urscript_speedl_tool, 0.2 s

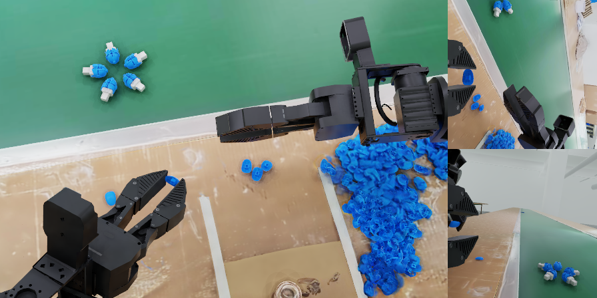R 4 634 275, -99 13 -10, 11 98 15, 29. L -75 649 196, 44 52 73, 88 -8 -47, 23. Camera 768, 0 93 36, 100 0 0

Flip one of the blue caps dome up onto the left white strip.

speedl(in_tool([-0.011, 0.004, 0.040, 0.15, -0.16, 0.17]), a=5) # right
rq_move(184) # right
speedl(in_tool([0.062, 0.009, 0.025, -0.18, 0.65, 0.16]), a=5) # left
rq_move(216) # left
